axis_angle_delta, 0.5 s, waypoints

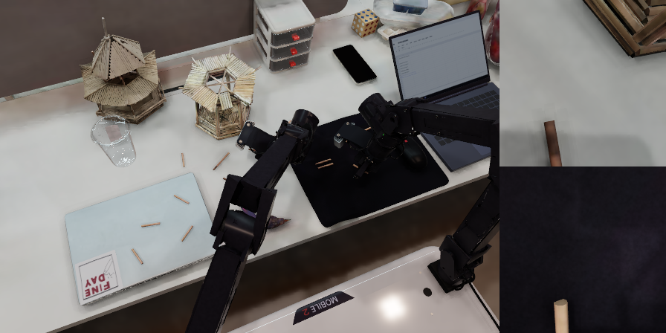R 311 -260 15, 13 9 -99, 50 -87 -2, 3. L 460 -34 13, 62 22 -75, 64 -69 33, 3. Camera -69 208 872, 49 -20 -85, -37 -93 0

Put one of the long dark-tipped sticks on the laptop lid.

right position: 0.2 -0.2 0.7; rotation: -0.56 -0.83 0.03 0.7; gripper: 0.0
left position: -1.4 0.9 2.3; rotation: -0.12 0.47 -0.87 3.0; gripper: 0.0
